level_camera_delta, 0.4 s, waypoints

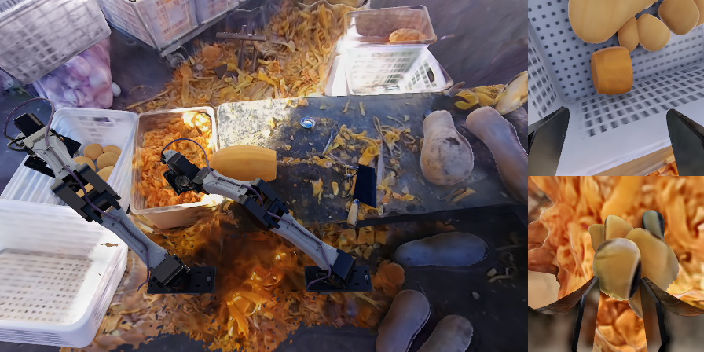R -340 974 507, -67 64 37, 60 18 78, 36. L -699 838 521, -53 81 25, 31 -9 95, 87. Camera 1193, 0 87 49, 100 0 0

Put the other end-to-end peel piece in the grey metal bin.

R502501510502504500494 L500500500500500500501
